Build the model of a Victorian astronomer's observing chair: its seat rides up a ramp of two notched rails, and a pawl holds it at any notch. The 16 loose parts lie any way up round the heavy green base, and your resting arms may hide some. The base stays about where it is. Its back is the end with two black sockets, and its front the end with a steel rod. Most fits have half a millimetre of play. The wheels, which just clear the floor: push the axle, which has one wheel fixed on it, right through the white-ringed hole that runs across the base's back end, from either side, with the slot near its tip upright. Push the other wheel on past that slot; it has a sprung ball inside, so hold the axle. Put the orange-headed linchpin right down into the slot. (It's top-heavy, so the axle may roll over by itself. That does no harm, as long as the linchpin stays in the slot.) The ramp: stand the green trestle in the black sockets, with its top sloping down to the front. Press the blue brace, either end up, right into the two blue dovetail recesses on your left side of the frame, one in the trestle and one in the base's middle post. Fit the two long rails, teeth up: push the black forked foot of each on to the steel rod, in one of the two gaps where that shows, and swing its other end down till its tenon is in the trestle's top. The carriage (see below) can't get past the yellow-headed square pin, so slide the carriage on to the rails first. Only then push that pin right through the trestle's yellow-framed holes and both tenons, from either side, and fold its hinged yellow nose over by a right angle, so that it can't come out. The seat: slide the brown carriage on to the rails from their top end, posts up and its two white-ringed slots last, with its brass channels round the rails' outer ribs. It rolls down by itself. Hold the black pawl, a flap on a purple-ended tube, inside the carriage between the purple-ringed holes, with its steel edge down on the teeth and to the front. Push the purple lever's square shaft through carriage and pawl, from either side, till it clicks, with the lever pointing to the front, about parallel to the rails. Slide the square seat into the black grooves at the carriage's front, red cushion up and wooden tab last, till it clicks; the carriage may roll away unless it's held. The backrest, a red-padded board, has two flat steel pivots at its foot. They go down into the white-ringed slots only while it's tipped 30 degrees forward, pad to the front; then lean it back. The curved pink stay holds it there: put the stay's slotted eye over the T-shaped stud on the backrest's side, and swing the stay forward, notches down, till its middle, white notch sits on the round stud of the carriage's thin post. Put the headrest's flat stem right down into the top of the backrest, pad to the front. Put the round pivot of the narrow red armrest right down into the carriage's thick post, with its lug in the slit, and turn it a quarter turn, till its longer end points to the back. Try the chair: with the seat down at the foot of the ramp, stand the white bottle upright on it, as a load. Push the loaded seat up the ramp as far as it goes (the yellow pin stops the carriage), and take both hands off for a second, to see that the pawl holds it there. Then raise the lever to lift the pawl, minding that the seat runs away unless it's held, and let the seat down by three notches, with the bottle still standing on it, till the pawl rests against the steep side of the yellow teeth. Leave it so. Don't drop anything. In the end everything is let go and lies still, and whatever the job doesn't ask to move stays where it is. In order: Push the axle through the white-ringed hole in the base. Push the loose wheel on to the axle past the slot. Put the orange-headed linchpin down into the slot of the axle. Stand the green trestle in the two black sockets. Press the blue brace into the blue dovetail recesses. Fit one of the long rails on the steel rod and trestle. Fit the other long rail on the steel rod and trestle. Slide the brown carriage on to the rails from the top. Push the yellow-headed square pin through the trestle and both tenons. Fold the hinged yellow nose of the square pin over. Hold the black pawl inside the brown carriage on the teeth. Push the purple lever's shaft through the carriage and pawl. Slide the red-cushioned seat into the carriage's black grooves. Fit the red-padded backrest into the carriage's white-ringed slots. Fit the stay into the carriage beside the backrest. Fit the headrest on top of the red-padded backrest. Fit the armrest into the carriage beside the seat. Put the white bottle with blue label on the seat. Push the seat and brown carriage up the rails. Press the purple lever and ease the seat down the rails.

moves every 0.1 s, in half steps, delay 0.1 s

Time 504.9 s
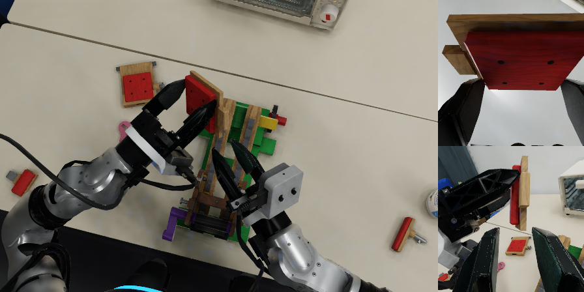C575 R498639288449500586580535548027e559640223 L492635306570491571441548565066e424664260

R507510503494504501500
R505510503
R505510503
R505510503
